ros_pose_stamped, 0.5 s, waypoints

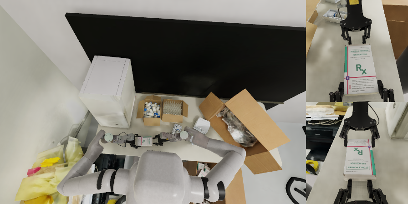R 261 24 50, -10 87 -49, 99 12 -1, 32. L 247 147 54, 8 -81 -58, -100 -9 0, 70. Camera 60 40 1164, 44 1 -90, 6 -100 2
right_pose: {position: {x: 0.2608, y: 0.0236, z: 0.0503}, orientation: {x: -0.575, y: -0.644, z: -0.333, w: 0.379}}
right_gripper: {position: 0.0322}
left_pose: {position: {x: 0.2472, y: 0.1472, z: 0.0540}, orientation: {x: 0.657, y: -0.599, z: 0.339, w: 0.309}}
left_gripper: {position: 0.0696}

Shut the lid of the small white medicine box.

right_pose: {position: {x: 0.2607, y: 0.0306, z: 0.0502}, orientation: {x: -0.576, y: -0.644, z: -0.333, w: 0.377}}
right_gripper: {position: 0.0317}
left_pose: {position: {x: 0.2479, y: 0.1490, z: 0.0539}, orientation: {x: 0.657, y: -0.600, z: 0.337, w: 0.307}}
left_gripper: {position: 0.0570}
